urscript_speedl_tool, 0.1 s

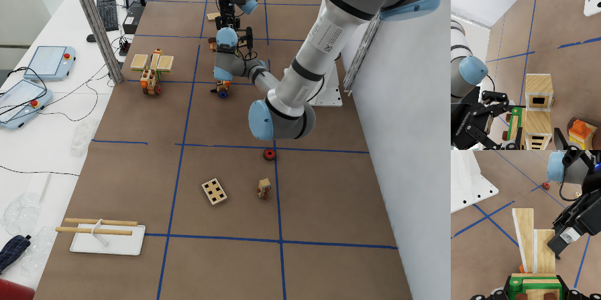R 19 830 1253, 9 75 -65, -77 -37 -53, 64. L 32 810 1189, 10 62 78, 10 78 -62, 45. Camera 1007, 0 82 58, 100 0 0

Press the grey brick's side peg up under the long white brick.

speedl(in_tool([0.000, 0.000, 0.000, 0.00, 0.00, 0.00]), a=5) # right
rq_move(184) # right
speedl(in_tool([0.021, 0.121, -0.135, -0.30, -0.18, -1.16]), a=5) # left
rq_move(123) # left
